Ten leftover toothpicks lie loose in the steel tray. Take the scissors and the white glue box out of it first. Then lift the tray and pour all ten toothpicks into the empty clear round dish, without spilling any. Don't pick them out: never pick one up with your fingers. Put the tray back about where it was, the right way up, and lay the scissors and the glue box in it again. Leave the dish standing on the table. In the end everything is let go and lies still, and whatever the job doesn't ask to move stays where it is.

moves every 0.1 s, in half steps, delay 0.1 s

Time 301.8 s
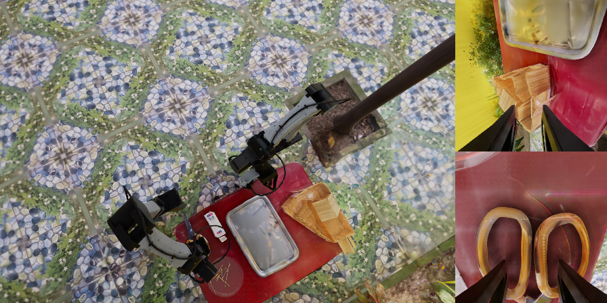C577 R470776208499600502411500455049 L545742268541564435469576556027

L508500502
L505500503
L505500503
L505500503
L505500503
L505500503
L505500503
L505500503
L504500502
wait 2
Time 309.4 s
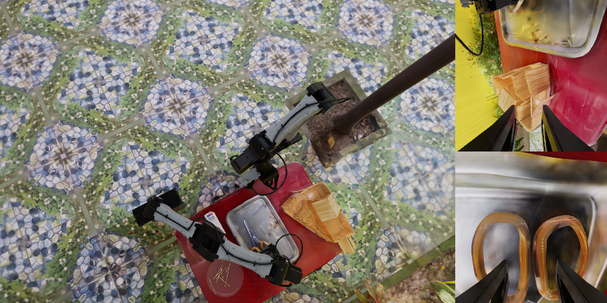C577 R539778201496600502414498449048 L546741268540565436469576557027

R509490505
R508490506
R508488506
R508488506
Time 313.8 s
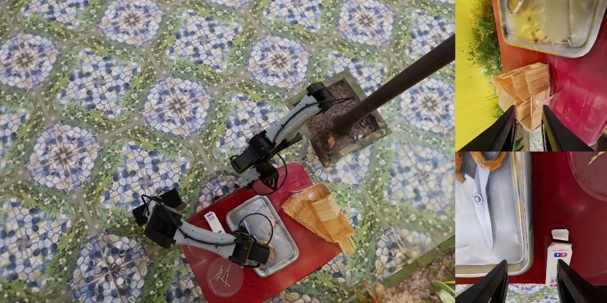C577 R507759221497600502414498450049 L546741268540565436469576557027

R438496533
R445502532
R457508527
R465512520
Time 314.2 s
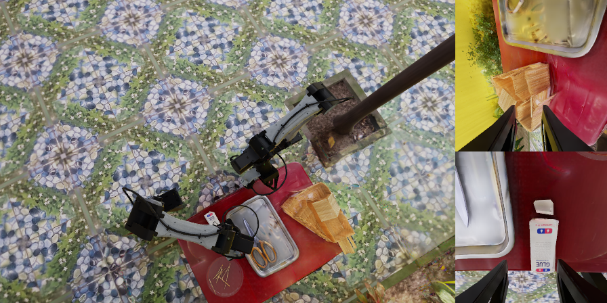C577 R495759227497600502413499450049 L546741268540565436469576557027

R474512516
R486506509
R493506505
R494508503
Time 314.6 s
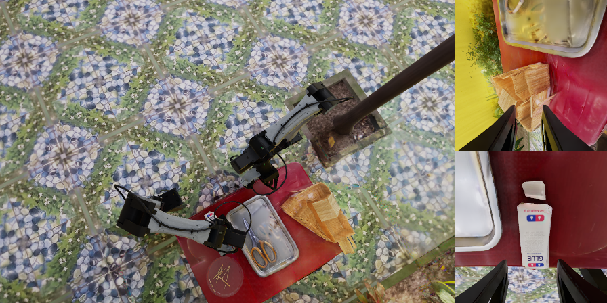C577 R490761230498600501413499450049 L546741268540565436469576557027

R491510504499502497500
R490510506
R493508505
R496504503
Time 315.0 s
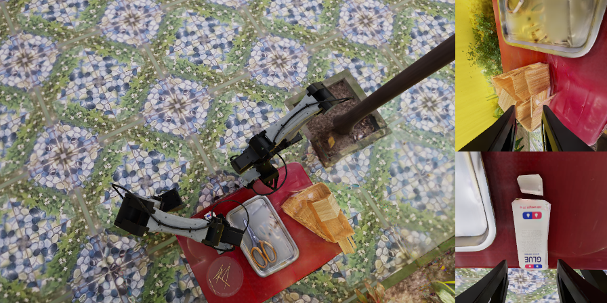C577 R488764231498600501413499451049 L546741268540565436469576557027

R500506500
R501506498
R500506500
hold
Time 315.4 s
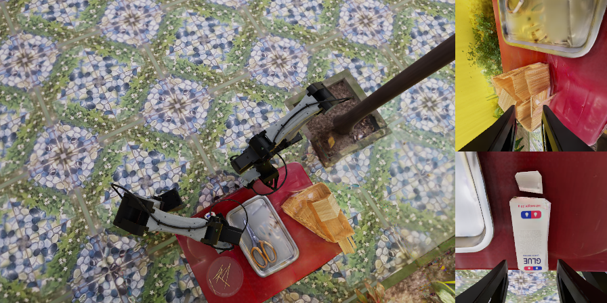C577 R488765232499600501413500451049 L546741268540565436469576557027

hold
hold
hold
hold
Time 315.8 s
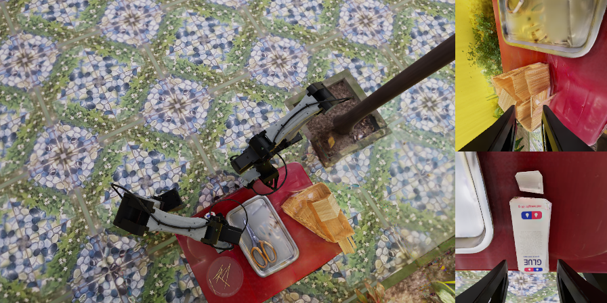C577 R488765232499600501413500451049 L546741268540565436469576557027

R500506500499500502506
R500512500499500502506
R502528501499500502506
R501538498
R503542499499498502500
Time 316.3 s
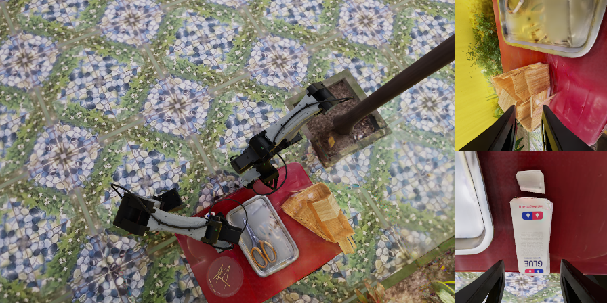C577 R488767232500600501413500451056 L546741268540565436469576557027

R504534497
R504532497
R504528497
R501532498
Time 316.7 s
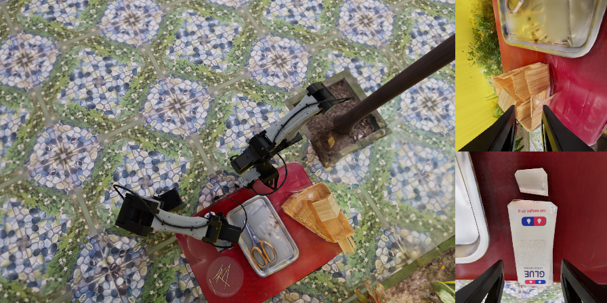C577 R488771232501600501413501451057 L546741268540565436469576557027

R501532498
R501528498
R499526497
R498524499
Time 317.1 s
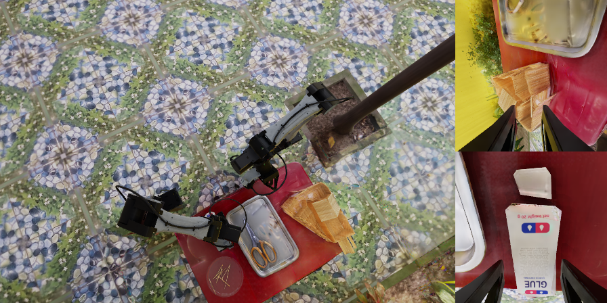C577 R488773232501600501413501451057 L546741268540565436469576557027

R496522498
R496518498
R496514498
R496514500
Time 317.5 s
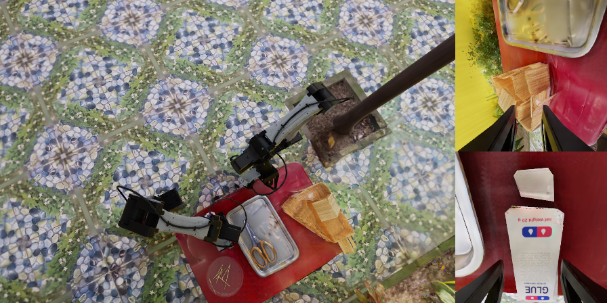C577 R489775232501600500413501451057 L546741268540565436469576557027

R496514500502498505500
R494514499502498505500
R494514499502498505500
R494514499502498505500
R496512500502498505500
R495514502502498505500
R495514502502498505500
R493514501501498507500
R494512499501498507500
R494514499501498507500
R494512499502498505500
R494512499
R494512499
R496512500
R495512502502498505500
R495512502
R496512500502498505500
R494512499
R494512499
R496512500
R495512502502498505500
R495512502502498505494
R496512500502498505494
R494512499502498505489
R494512499502498505489
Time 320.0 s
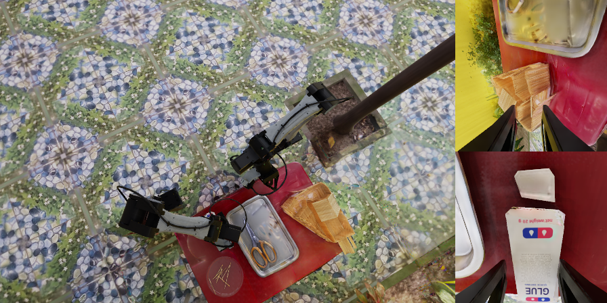C577 R489775232501600500413501451050 L546741268540565436469576557027

R495512502502498505489
R495512502502498505489
R496512500502498505489
R494512499502498505489
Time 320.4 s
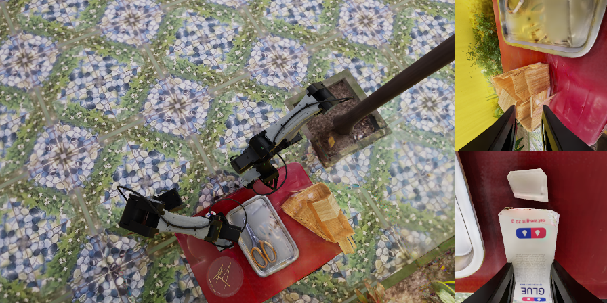C577 R489775232501600500413501451036 L546741268540565436469576557027

R496512500502498505489
R496512500502498505494
R495512502502498505494
R496512500502498505494
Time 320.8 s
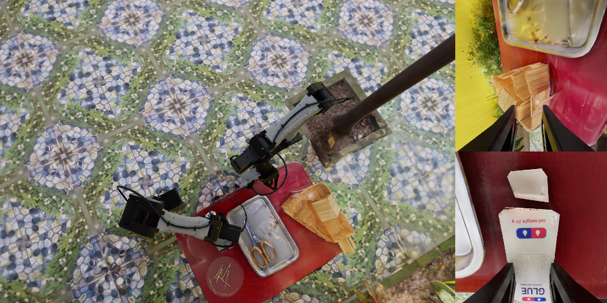C577 R489775232501600500413501451035 L546741268540565436469576557027

R496512500502498505504
R496512500
R496512500
R496512500502498505500
R495512502
R495510502
R495510502
R496502500
R495494502
R507470504
R522448505
R548438507
R563444513
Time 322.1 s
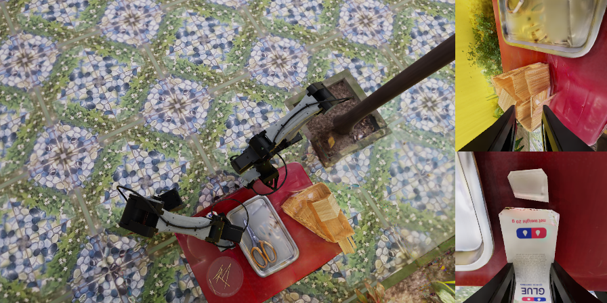C577 R492770232501600500413501450035 L546741268540565436469576557027

R552462516501500507500
R554474517501502507500
R560480515501504507500
R567480515502504505500
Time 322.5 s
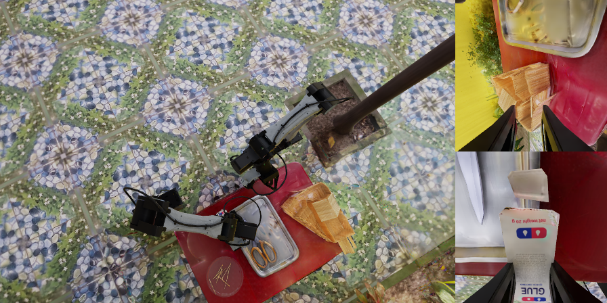C577 R503765234501600501415501448035 L546741268540565436469576557027

R573484516
R573486516
R570488516
R570492516
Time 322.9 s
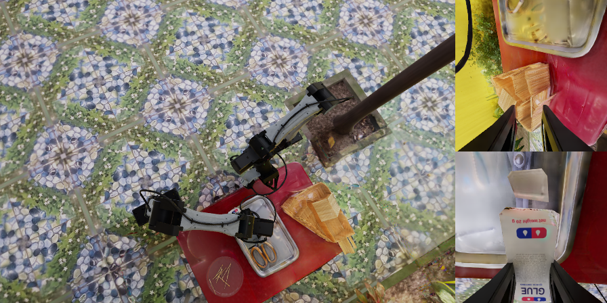C577 R517763236501600501415502448035 L546741268540565436469576557027

R570496516500502504500
R568498517499502506500
R566510516501502507500
R556518514501502507500
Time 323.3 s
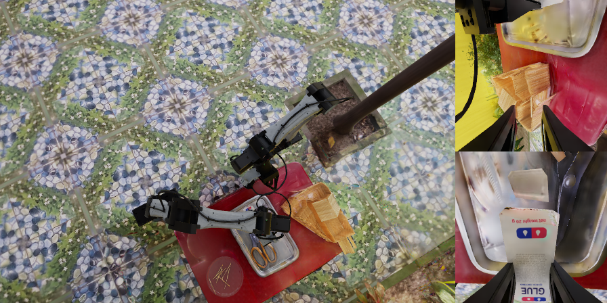C577 R531763239502600501415502448035 L546741268540565436469576557027

R542522511501502507500
R521530507501502507500
R511530506
R507530504
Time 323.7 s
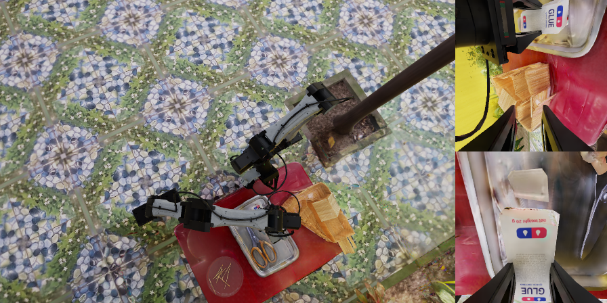C577 R538767240501600501415501448035 L546741268540565436469576557027

R510526503
R510522503
R510520503
R508520502
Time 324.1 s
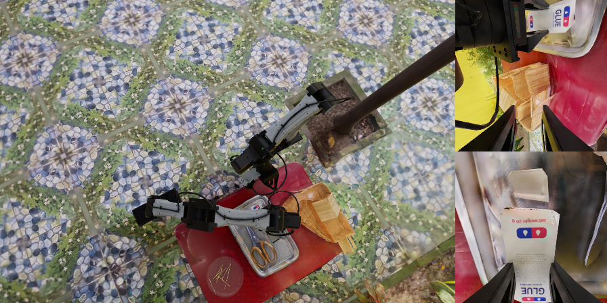C577 R538771240498600501415499448035 L546741268540565436469576557027

R504526502
R499526502
R498526504
R499524502
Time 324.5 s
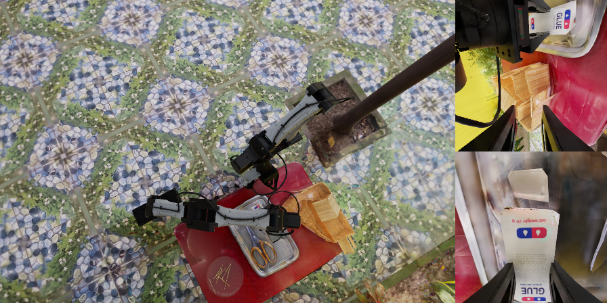C577 R539772240499600501415500448035 L546741268540565436469576557027

R499520502499502502527
R498518504499502502527
R498514504499502502517
R499512502
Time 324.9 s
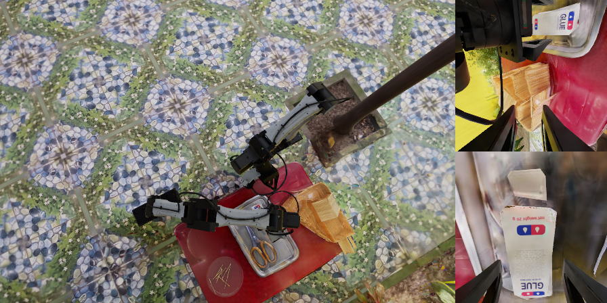C577 R539774241500600501415500448061 L546741268540565436469576557027

R497512501
R497510501
R497510501
R497510501
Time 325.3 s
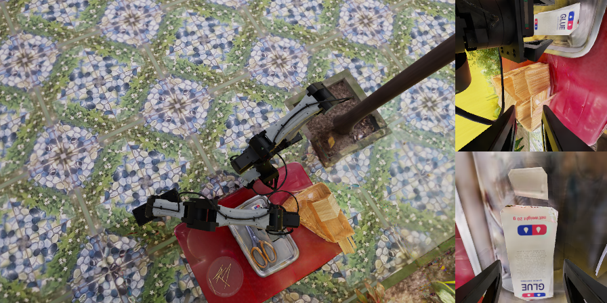C577 R539774241500600501415500448061 L546741268540565436469576557027

R498510499
R498510499
R497510501
R497510501
R497508501
R497510501
R496510500
R497510501
R497510501
R497508501
R497508501
R497508501
R498508499
R497508501
R497508501
R498508499
R498508499
R498508499
R498508499
R498508499
R498506499
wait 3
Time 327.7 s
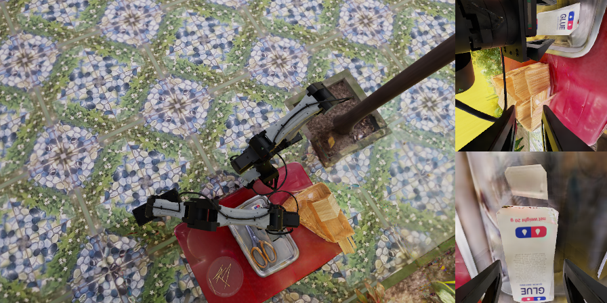C577 R539775241499600501414499449061 L546741268540565436469576557028

hold
R501492498
R501484498
R497460496
R493436492
R470412475495500497500
R449394460492502494500
R432392449489500492500
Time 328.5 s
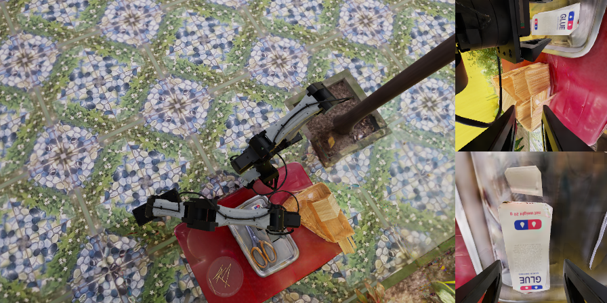C577 R537771240498600500414498449061 L546741268540565436469576557028

R430398436488500489500
R430418434488500489500
R451448452492498494500
R454456454491496491500
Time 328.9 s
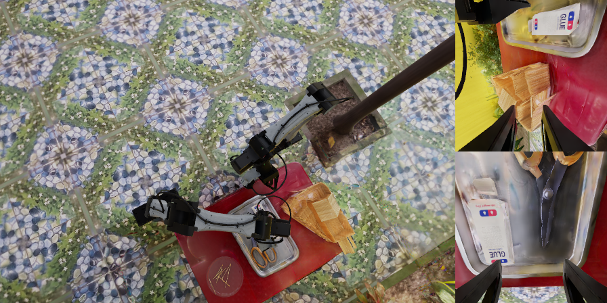C577 R527759234500600496413498451061 L546741268540565436469576557028

R451456452491496491500
R435450443489496490500
R456448450491498486500
R456450450490496486500
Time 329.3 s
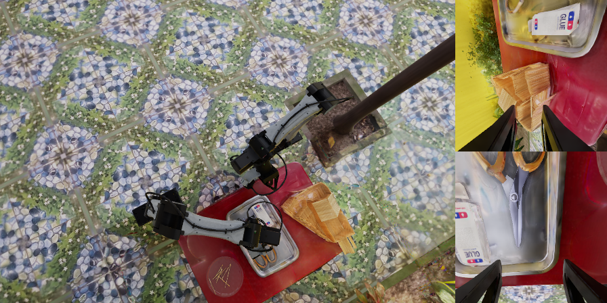C577 R517756226500600493413496451061 L546741268540565436469576557028

R452456450489496487500
R437458444488496489500
R453458451490496488500
R455458452489496487500
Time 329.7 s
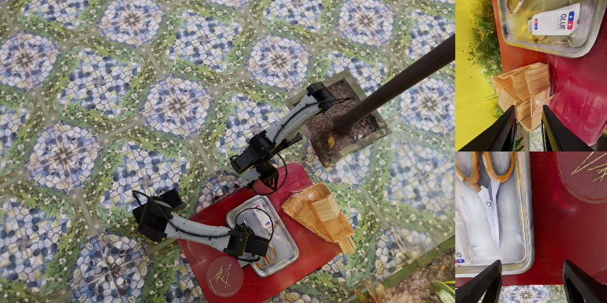C577 R508752219502599489412497452061 L546741268540565436469576557028

R452462450489494487500
R435464443488496489500
R453464453489496490500
R453464453488494489500
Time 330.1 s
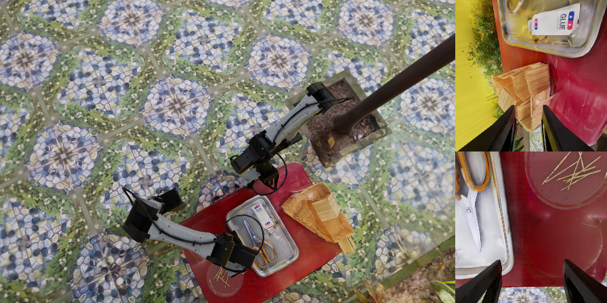C577 R499749212505599486412498453061 L546741268540565436469576557028

R451468452488492489500
R432468444488494489500
R452466454488494489500
R455466456488494489500
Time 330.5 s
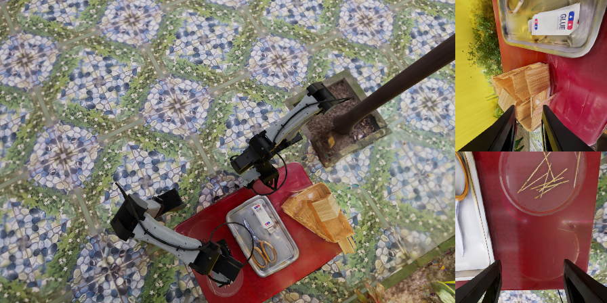C577 R490746205507598483411498454061 L546741268540565436469576557028

R452470454488492489500
R437472444488494489500
R452472457489494490500
R458470460488490489500
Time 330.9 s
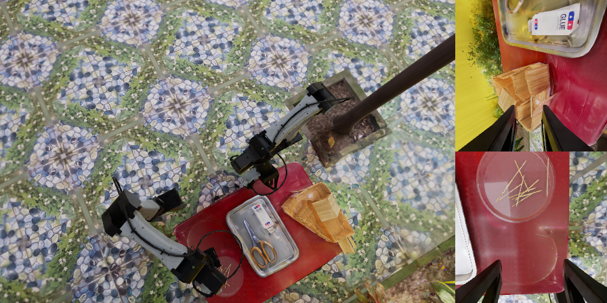C577 R482744198508598479411498455061 L546741268540565436469576557028

R456474459489490487500
R440472451489492487500
R457472462489492487500
R467472467489488487500
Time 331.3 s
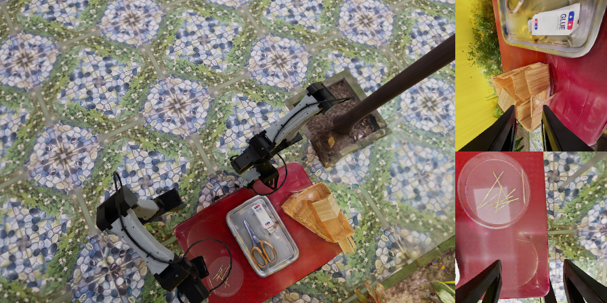C577 R471742190510596475410498457061 L546741268540565436469576557028

R472478472490488488500
R468478470489492490500
R472478472489492490500
R483476477489490490500
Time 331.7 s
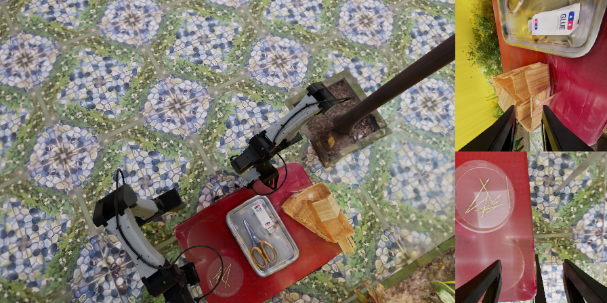C577 R465740185511596473410498456061 L546741268540565436469576557028

R487478482489490490500
R492478485489492490500
R494478486490492488500
R492478485490494488500
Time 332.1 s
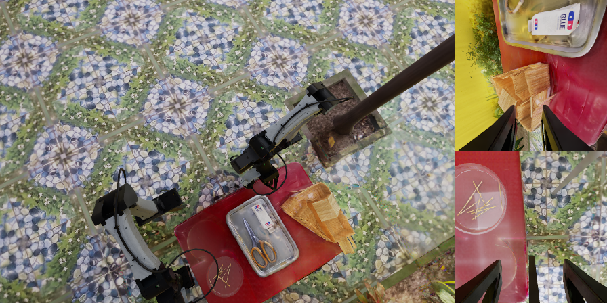C577 R461740183512595473411498455061 L546741268540565436469576557028

R492478485489494490500
R492478485489494490500
R498478490489494490500
R502478492489496490500
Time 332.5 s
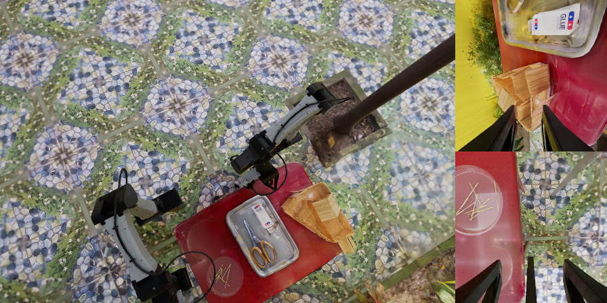C577 R459740181512595472411498454061 L546741268540565436469576557028

R505478496489496490500
R505480496491496491500
R505482496491496491500
R505482496491496491500
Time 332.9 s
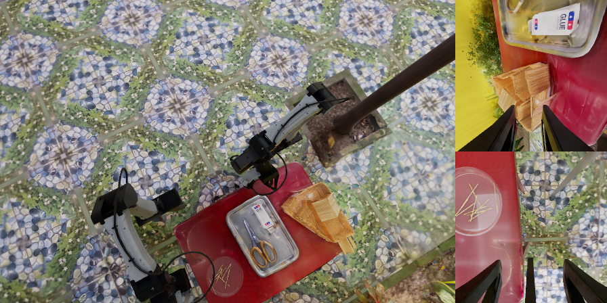C577 R459739181513595471411498454061 L546741268540565436469576557028

R505482496491496491500
R505482496491496491500
R505482496491496491500
R504482497491496491500
R504484497493496492500
R504490497496498495500
R504496497
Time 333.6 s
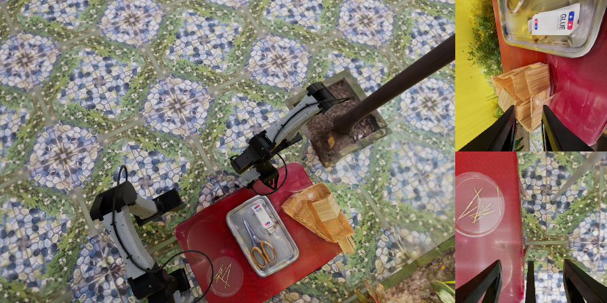C577 R459738180516594469412500453061 L546741268540565436469576557028

R504496497
R504496497
R504496497
R504496497
R504496497
R504498497
R504498497
R501498498
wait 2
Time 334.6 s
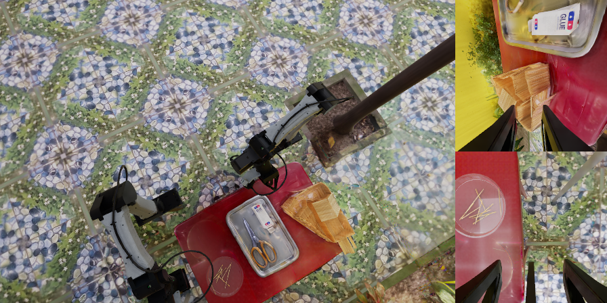C577 R459737180517593469412500453061 L546741268540565436469576557028

hold
hold
hold
hold
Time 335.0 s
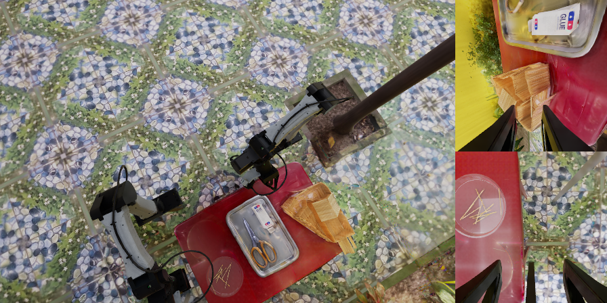C577 R459737180517593469412500453061 L546741268540565436469576557028

hold
hold
hold
hold
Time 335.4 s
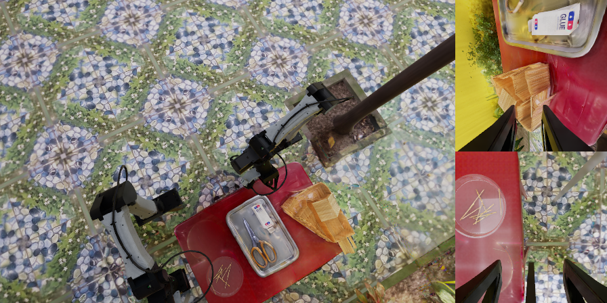C577 R459737180517593468412500453061 L546741268540565436469576557028

hold
hold
hold
hold
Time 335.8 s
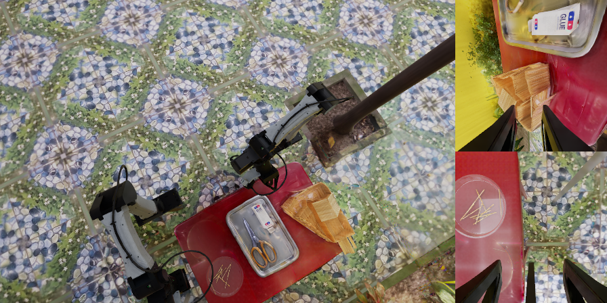C577 R459737180517593468412500453061 L546741268540565436469576557028

done
